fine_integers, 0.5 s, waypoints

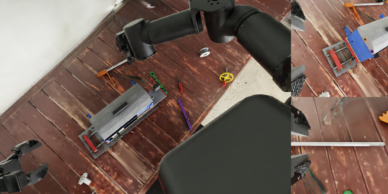R 551 -226 95, 22 -2 -98, -93 28 -21, 37. L 456 310 207, 2 -53 -85, -79 51 -34, 69. Camera 180 48 953, 18 -20 -96, -75 -66 0
55122,-22628,9492,-17727,23799,-2164,3735,45644,31047,20717,12455,-25251,7405,6945

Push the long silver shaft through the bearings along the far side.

56547,-23955,2993,-17631,23969,-2540,3758,45645,31051,20715,12451,-25254,7406,6972
